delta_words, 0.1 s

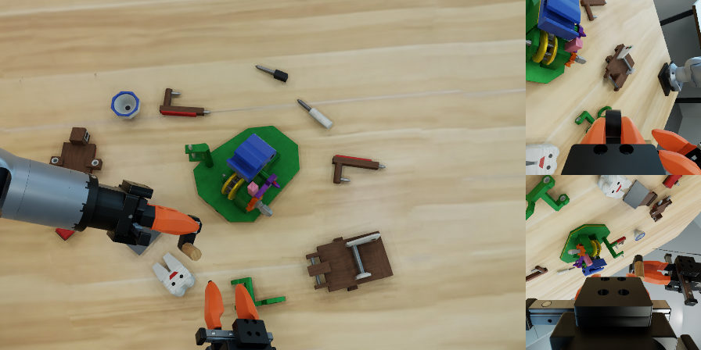R -46 580 33, -25 50 83, -86 -51 5, 31. L -99 583 116, 80 60 -7, 53 -75 -41, 13. Camera 756, 0 95 30, 100 0 0

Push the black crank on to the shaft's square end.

R right 0 close 1 L right 10 down 7 near 3 tipnear 3 ccw 3 tipright 3 close 13
